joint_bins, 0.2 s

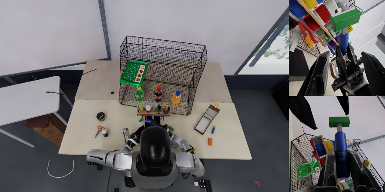R joints -2 -32 21 -16 -55 -34 -14, 244 -2 148, 54 79 29, -2 -34 94, 16. L joints -22 64 -92 -37 -87 -62 -14, 212 45 144, 74 -63 23, -50 -29 82, 43. Camera -150 38 1027, 55 1 -83, 0 -100 -1

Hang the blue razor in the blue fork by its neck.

128 128 128 128 128 128 128 0 128 128 128 128 128 128 129 134
